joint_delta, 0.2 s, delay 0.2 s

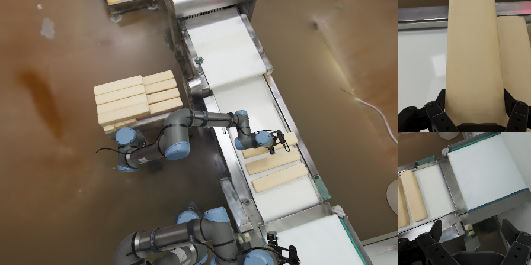R joints -113 -57 -99 -88 81 14, 235 -596 504, 34 -32 -88, -65 -76 2, 88. L joints -123 -138 -64 -43 95 -10, 683 -264 112, 40 -16 -90, -38 -92 0, 79. Camera 107 -262 1493, 19 24 -95, 78 -62 0

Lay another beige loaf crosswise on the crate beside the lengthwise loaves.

L500503500501500500500
